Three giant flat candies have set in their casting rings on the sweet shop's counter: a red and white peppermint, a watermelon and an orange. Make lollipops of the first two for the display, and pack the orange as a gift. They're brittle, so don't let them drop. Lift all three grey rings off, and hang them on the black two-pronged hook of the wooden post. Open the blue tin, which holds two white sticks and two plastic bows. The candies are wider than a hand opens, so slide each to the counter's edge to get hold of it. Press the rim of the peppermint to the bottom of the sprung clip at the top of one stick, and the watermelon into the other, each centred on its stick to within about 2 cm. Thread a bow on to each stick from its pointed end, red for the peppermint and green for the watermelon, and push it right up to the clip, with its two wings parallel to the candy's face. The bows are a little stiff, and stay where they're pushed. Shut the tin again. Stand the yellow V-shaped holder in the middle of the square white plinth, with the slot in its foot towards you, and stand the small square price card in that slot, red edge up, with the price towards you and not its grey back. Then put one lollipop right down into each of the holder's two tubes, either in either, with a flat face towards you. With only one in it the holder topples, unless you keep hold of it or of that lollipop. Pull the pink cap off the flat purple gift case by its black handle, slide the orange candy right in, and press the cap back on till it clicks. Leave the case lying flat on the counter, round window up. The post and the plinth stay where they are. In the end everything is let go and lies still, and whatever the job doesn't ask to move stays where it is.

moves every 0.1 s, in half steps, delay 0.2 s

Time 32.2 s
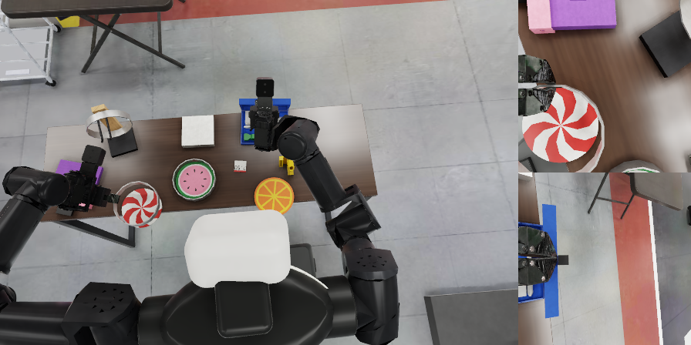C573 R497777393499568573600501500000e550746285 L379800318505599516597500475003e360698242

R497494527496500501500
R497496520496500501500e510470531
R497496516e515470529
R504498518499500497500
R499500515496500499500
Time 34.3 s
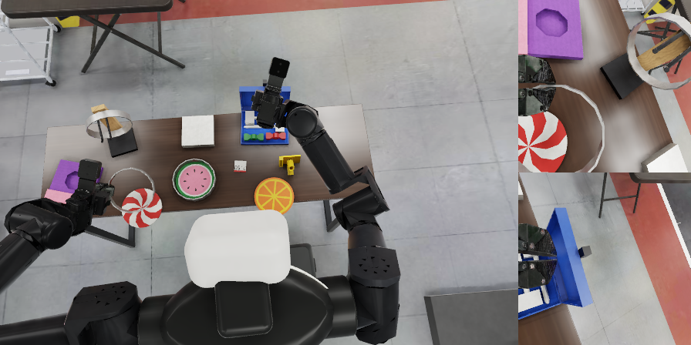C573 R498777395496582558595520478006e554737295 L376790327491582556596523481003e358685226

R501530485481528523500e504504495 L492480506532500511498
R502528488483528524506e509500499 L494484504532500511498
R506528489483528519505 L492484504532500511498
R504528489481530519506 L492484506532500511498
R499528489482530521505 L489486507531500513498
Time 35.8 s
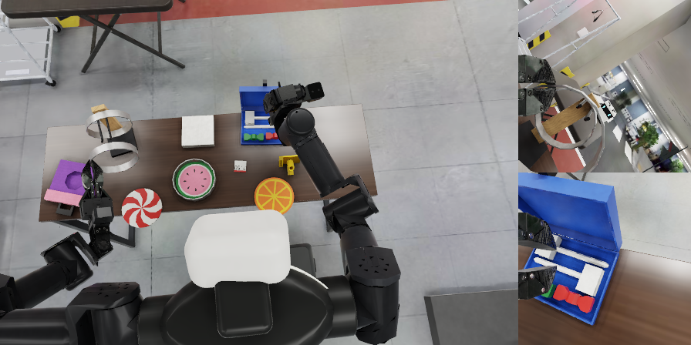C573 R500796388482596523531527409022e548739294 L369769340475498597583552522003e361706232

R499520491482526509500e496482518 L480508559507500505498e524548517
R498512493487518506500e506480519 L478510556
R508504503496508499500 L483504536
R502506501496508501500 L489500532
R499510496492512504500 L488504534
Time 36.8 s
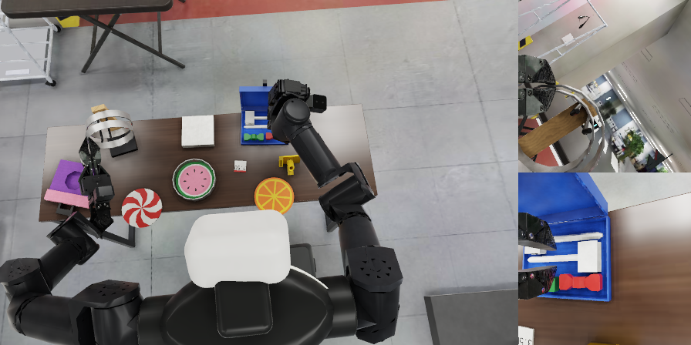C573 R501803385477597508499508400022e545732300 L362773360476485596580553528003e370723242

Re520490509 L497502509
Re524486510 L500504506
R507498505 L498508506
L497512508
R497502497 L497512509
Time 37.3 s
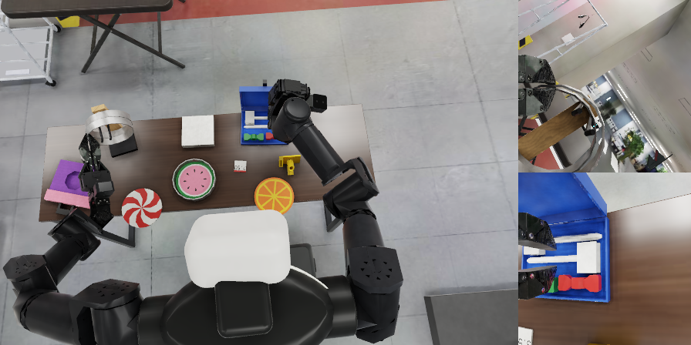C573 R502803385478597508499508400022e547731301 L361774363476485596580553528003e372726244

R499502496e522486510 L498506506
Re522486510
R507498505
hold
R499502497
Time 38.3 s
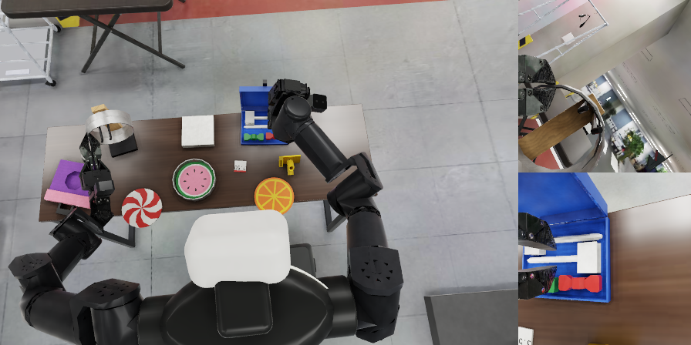C573 R501803385478597508499508400022e549729303 L361776364476485596580553528003e374728246

hold
L502500501500500500524
L502500501500500500524
L502500501500500500520
L503502499500500500509
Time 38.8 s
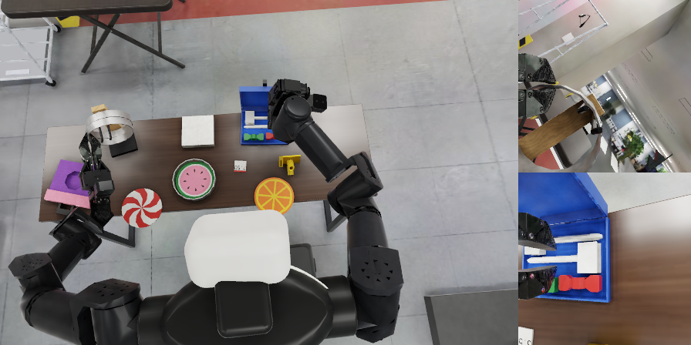C573 R501803385478597508499508400022e549729303 L361775364476485596580553528011e374728246

hold
hold
hold
hold
L511502474500502500500
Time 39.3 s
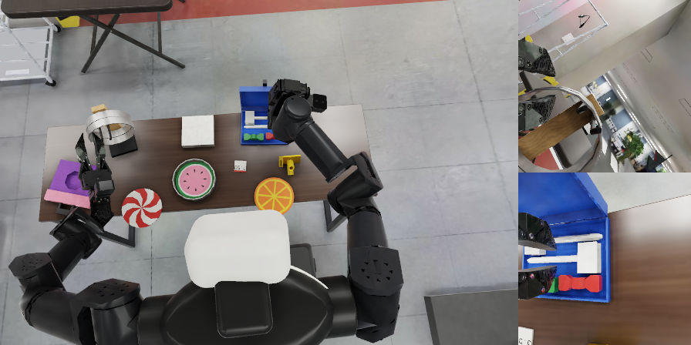C573 R501803385478597508499508400022e549729303 L361775364476485596580553529026e374727246

L522502448497504501500
L544510452494508504500
L562512467493512508500
L567512477494514506500
L562512481495514509500
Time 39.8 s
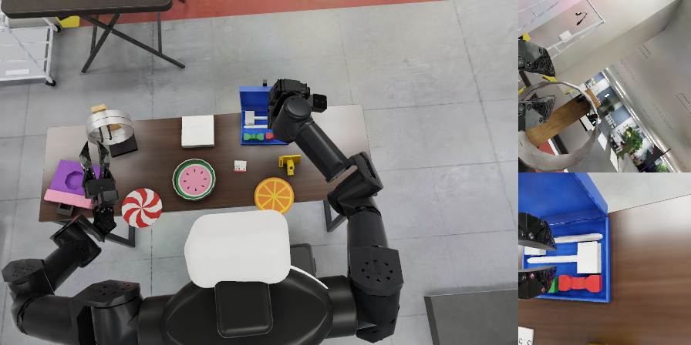C573 R501803385478597508499508400022e549729303 L367776357480486597580555525026e370724242

L565512484495514509500
L564510486494512506500
L563508488493512508500
L569508490495514509500e498500487
L565508489495514507500e501504485
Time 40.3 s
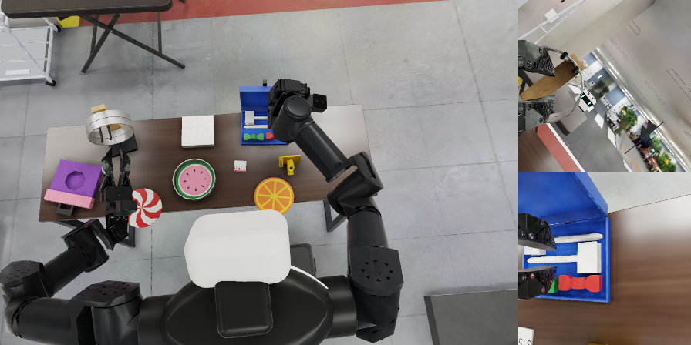C573 R501803385478597508499508400022e549729303 L383778353491489599578561513026e369722240

L563510488495512507500
L569510490495514509500
L567510491493514508500
L566510493494512506500
L568508492495514507500
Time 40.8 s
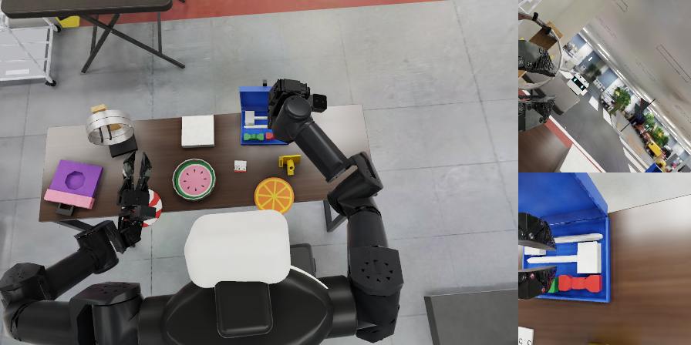C573 R501803385478597508499508400022e549729303 L402781351505495600573568500026e368722238

L568508492495514507500
L567510491495514509500
L572508493495514509500
L570508493494512506500
L570508493494514506500e508514496
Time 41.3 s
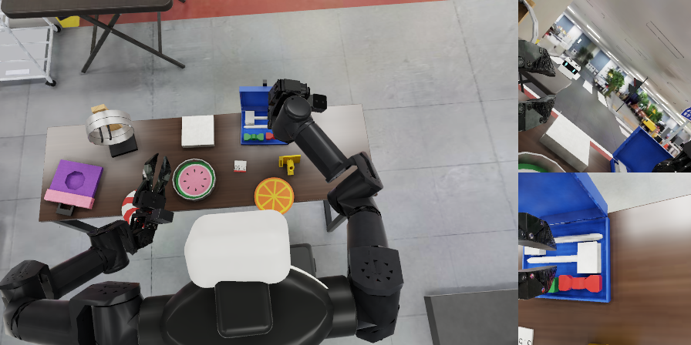C573 R501803385478597508499508400022e549729303 L417783349516500599568573489026e369722239

L572510493495514509500e508516494
L564508493495512507500
L568508492494514504500
L570510493495514507500
L570508493495512507500
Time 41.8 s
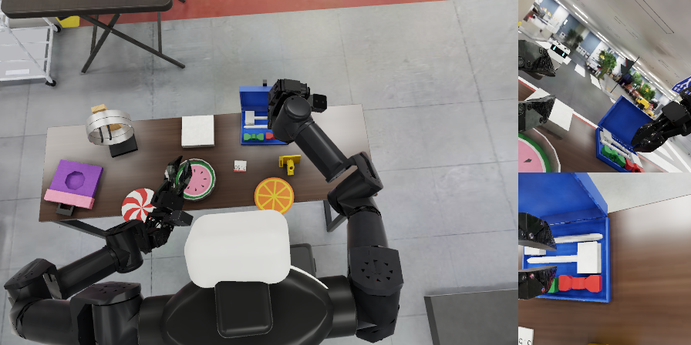C573 R501803385478597508499508400022e549729303 L437786347529507596559577477026e371725239

L568508492495514509505
L572508493495514509505
L568506494495512507500
L570506493494514506500
L570510493493514508500e519522507
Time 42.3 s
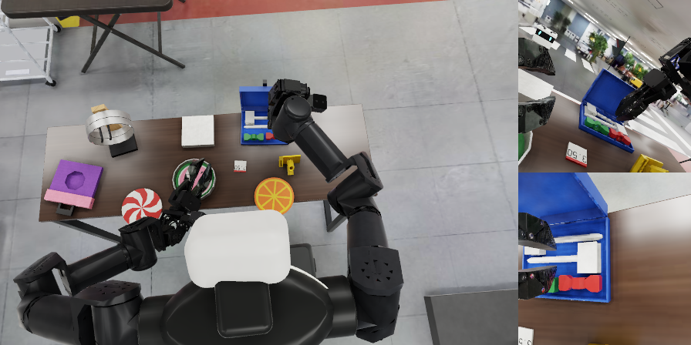C573 R501803385478597508499508400022e549729303 L454789345539514591550580467029e374728242

L570506493495514507500e521524505
L568508492496512505500
L568510494495512507500
L568508492495514507500
L570506493495514509500
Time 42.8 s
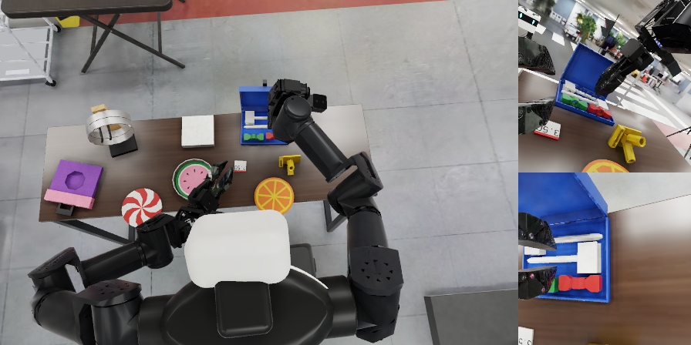C573 R501803385478597508499508400022e549729303 L472791344548522585539581457030e378733245

L570508493493514508500
L571504491494514506500
L567508491495514507500
L573508491495514507500e536524519
L566510493495512509500e536522517
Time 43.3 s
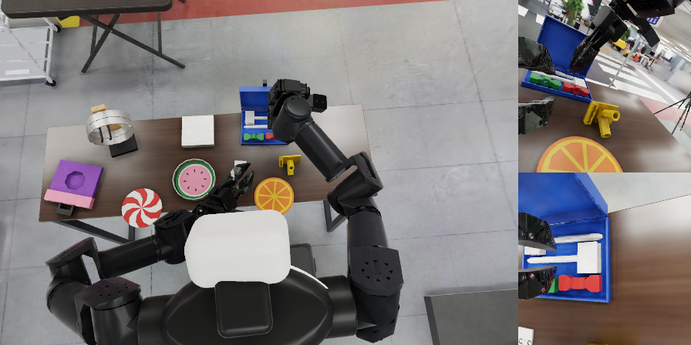C573 R501803385478597508499508400022e549729303 L489794342556530577528581449030e385738252

L557510494495512509500
L548510496495512507500
L539508497497510508500
L531508496498508506500
L518504498
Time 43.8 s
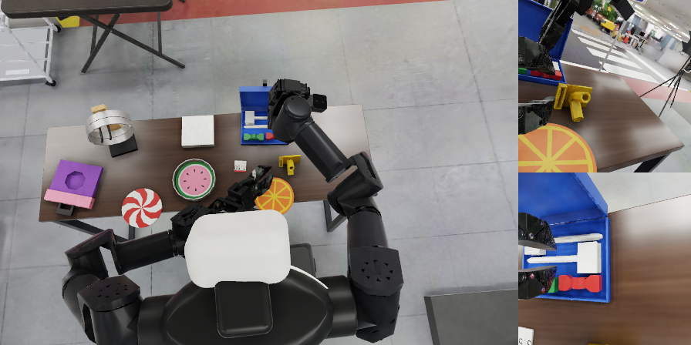C573 R501803385478597508499508400022e549729303 L504795340562536570517580443030e392741257

L511506498497504503500
L514506496496506505500
L518504498498506506500
L515504499499506504500
L513506498497506503500
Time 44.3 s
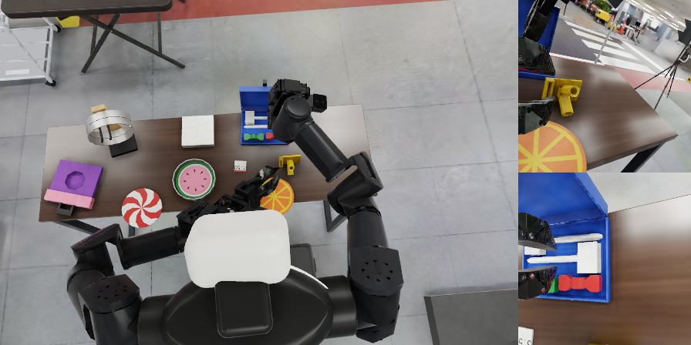C573 R501803385478597508499508400022e549729303 L510796339564540565511580440030e395742260

L511506499496506505500
L513506498497506503500
L507504498
L501506498
L499506497
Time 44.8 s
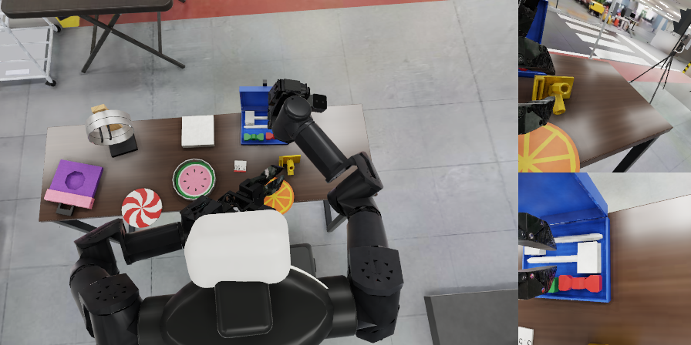C573 R501803385478597508499508400022e549729303 L513796339566543562506579439030e397741263

L499506497
L499504497
L499504497
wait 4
L504506506
L509510511
L513510511
L513510511
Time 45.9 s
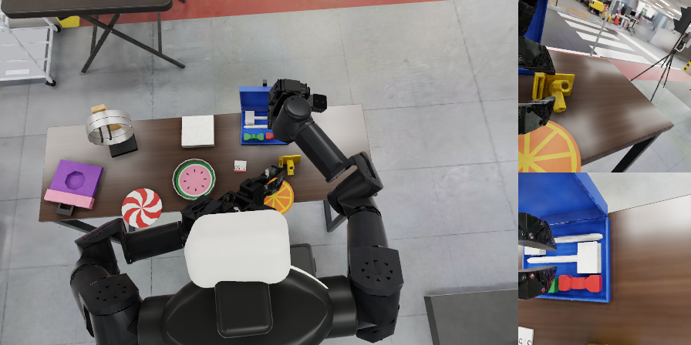C573 R501803385478597508499508400022e549729303 L514798339566544561505578438030e397741263

L510506508
L510504508
L513504511
L514506513
L511504510
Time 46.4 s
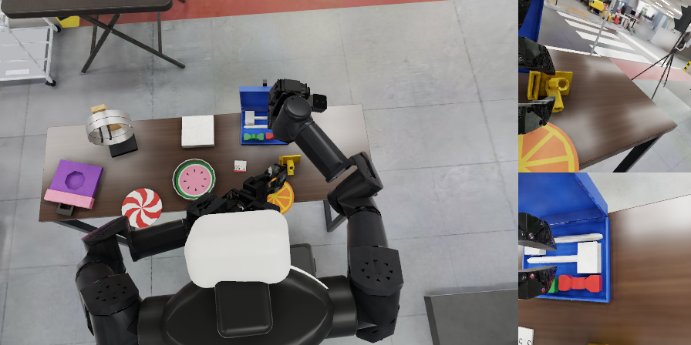C573 R501803385478597508499508400022e549729303 L516800342566544561505578438030e400742265

L512502508
L512502508
L513502511
L507502509
L508500507
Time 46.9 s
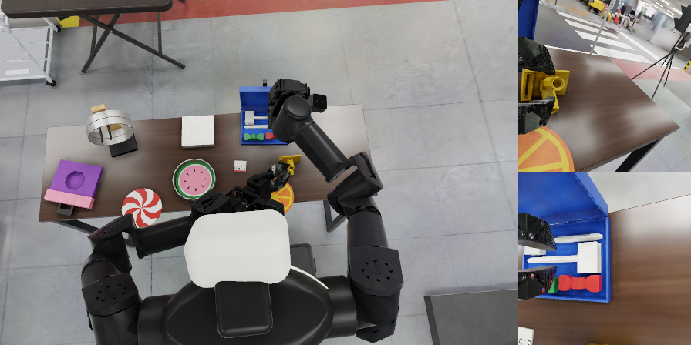C573 R501803385478597508499508400022e549729303 L519802344566544561505578438030e403743266

L510502508
L510500508
L506498506502498501470
L503496503502498501470
L504498499500500500478
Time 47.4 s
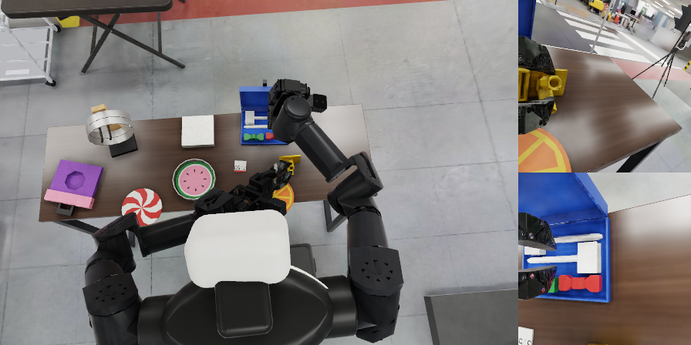C573 R501803385478597508499508400022e549729303 L520803345566544561505578438030e406744267

L503500497500502500482
L503500497500502500482
L500500500500500500482
hold
hold
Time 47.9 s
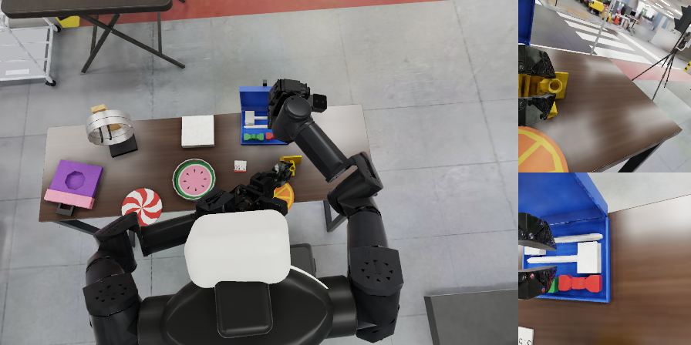C573 R501803385478597508499508400022e549729303 L521803346566544561505579439019e406744267

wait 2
L495476496493494495490
L487450494488490492490
L472438495482484485490
L454446499477478481490
L439462506476476479490
L435470511476476479490
L430478520477474481490
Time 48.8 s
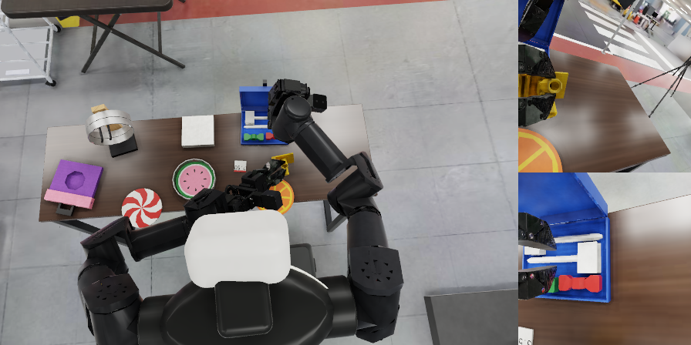C573 R501803385478597508499508400022e549729303 L513793345562547563521567429019e400743263

L433478523479474480490
L432486525477474479490e485510457
L429490528477472479490e491510459
L431492529480472478490
L432494531480472478490
